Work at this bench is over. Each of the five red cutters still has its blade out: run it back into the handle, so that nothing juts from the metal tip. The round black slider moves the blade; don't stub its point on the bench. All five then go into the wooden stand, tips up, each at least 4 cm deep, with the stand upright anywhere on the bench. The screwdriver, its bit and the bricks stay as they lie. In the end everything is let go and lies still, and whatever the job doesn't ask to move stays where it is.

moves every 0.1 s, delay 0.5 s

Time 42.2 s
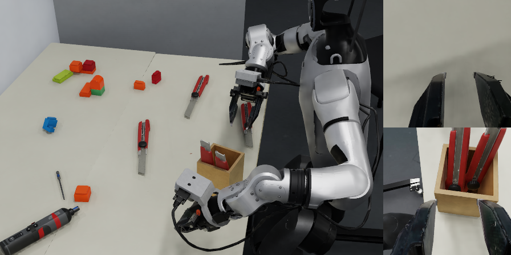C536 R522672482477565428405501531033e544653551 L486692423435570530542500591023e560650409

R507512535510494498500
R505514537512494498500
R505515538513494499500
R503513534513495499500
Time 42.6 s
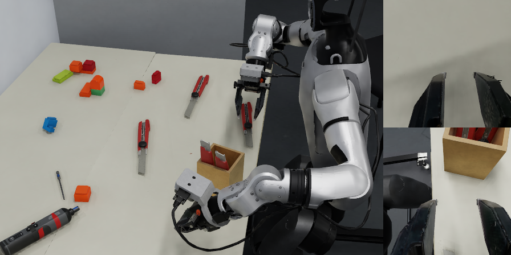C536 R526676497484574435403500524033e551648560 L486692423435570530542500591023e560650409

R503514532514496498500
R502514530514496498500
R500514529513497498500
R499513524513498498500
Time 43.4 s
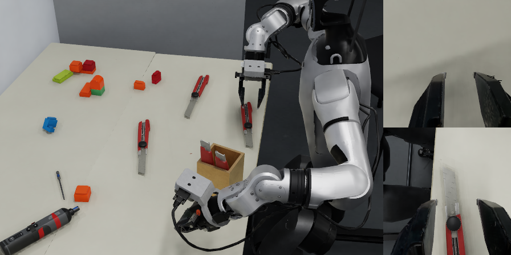C536 R531684520497591459400501509033e563636567 L486692423435570530542500591023e560650409

R498510511510501499500
R499510510510501499500
R499510509510500498500
R499509509509500499500
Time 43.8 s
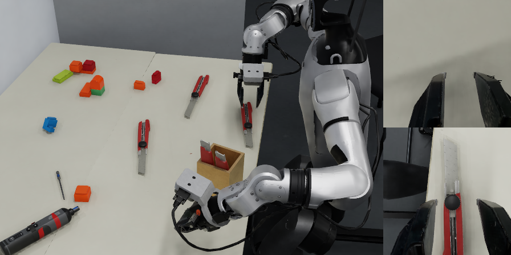C536 R531687524500596470400502506033e561636567 L486692423435570530542500591023e560650409

R499506508506501499500
R498504507504502500500
R498501505
R497501504
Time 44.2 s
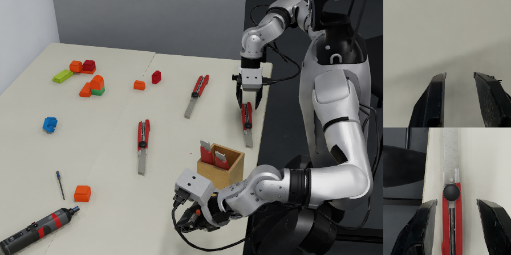C536 R530690525501598479400502505033e558637566 L486692423435570530542500591023e560650409

R497500504
R497501504
R498500503
R498500502
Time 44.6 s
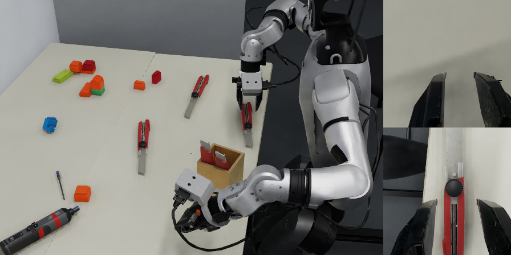C536 R531691526503599483400504505033e556637565 L486692423435570530542500591023e560650409

R499500502
hold
hold
hold
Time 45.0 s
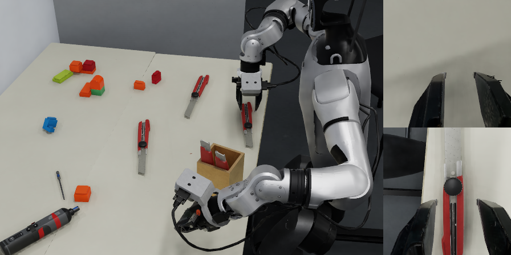C536 R530691527502599484400503505033e556637565 L486692423435570530542500591023e560650409

hold
R501512498500500500483
R502523496500499500483
R502528496500499500485
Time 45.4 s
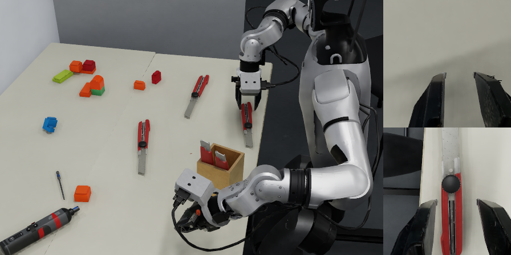C536 R530691527502599484400503506033e556637565 L486692423435570530542500591023e560650409

R500526498500499500492
R501519500
R502513501500500499500
R504508503501501498500
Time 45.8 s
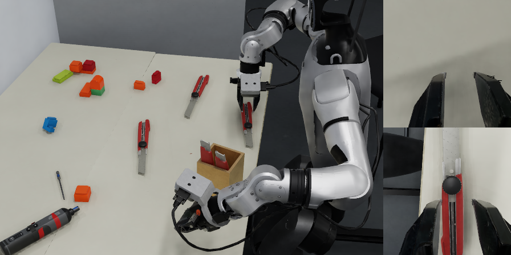C536 R531696527503599484400504506015e556639565 L486692423435570530542500591023e560650409

R506507506
R506507519
R506506531
R506506539502502498500
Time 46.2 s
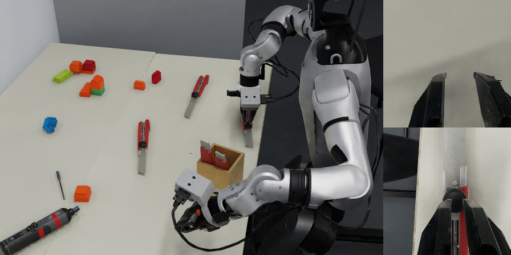C536 R531701526503599484400503505009e556642564 L486692423435570530542500591023e560650409

R506506539
R505506538
R505507539
R505507531
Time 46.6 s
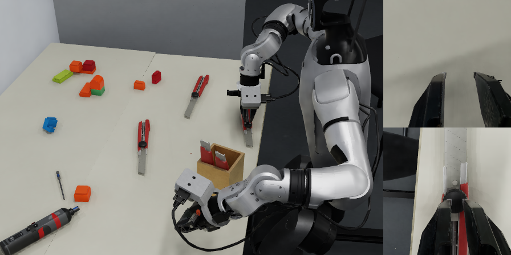C536 R531701531502599484400503504009e559640566 L486692423435570530542500591023e560650409

R505506524
R504506515
R504506511
R502498505500501499500
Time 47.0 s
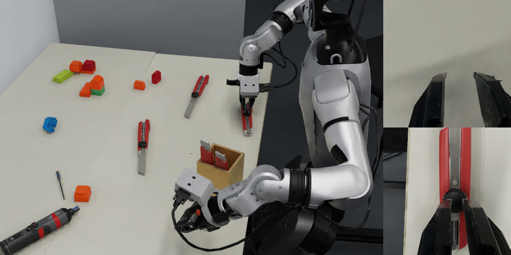C536 R531701544502599484400503504009e567635568 L486692423435570530542500591023e560650409

R500489501499500501500
R500483487501501500519
R499480472502501500519
R501483465502501499511
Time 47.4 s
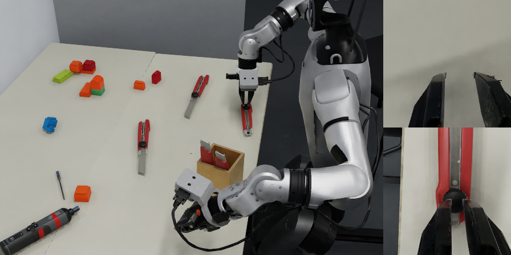C536 R532701549503599484400503504009e570632569 L486692423435570530542500591023e560650409

R504489477
R504495481501502499516
R502498481502501499516
R501499480502501499509
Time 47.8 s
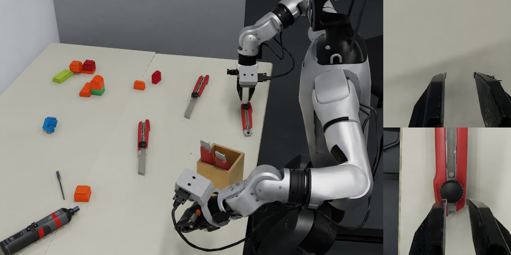C536 R530697547501599487400501504026e569631568 L486692423435570530542500591023e560650409

R502499486
R504500490502501498500
R503500490
R503500491
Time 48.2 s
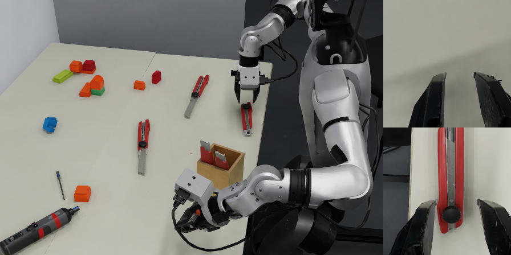C536 R530694538501599490400501504042e564633568 L486692423435570530542500591023e560650409

R503500492
R503500491501500499500
R502500492
R503500495
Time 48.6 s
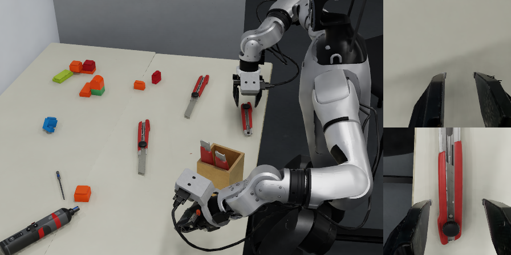C536 R530694535501600492400501505042e560635566 L486692423435570530542500591023e560650409

R503501498
R503500498
R502500498
R502500498
